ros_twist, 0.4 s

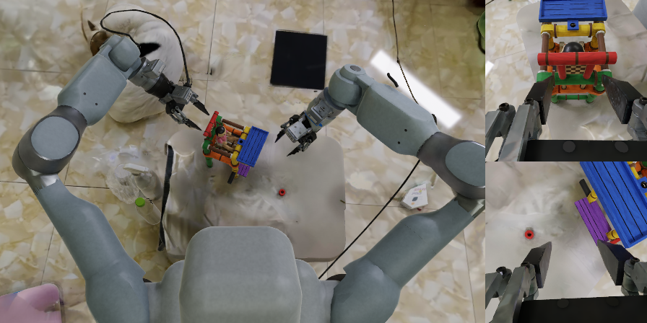R 452 -134 194, -19 47 -86, 74 64 19, 53. L 523 105 234, -29 -66 -70, -91 41 0, 53. Camera -4 -2 1285, 35 -1 -94, -1 -100 0

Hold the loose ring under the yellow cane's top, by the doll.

right_twist: {linear: {x: -0.103, y: -0.047, z: -0.211}, angular: {x: 0.83, y: 0.53, z: -0.67}}
right_gripper: {position: 0.036}
left_twist: {linear: {x: -0.001, y: 0.001, z: 0.000}, angular: {x: 0.01, y: 0.00, z: 0.00}}
left_gripper: {position: 0.053}
